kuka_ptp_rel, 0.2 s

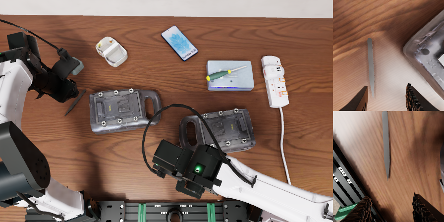R joints 64 82 57 -66 0 -7, 104 -45 114, -1 -1 -100, 94 -34 0, 36. L joints 16 105 81 -58 14 50, 364 326 119, 19 -18 -96, -55 -84 5, 33. Camera 64 34 792, 33 -1 -94, 0 -100 1

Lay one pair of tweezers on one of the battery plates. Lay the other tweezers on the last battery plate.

R: GRIP(35.3)
L: PTP_REL {A1 0.68, A2 0.60, A3 -0.19, A4 0.22, A5 -0.37, A6 0.32}
L: GRIP(32.9)
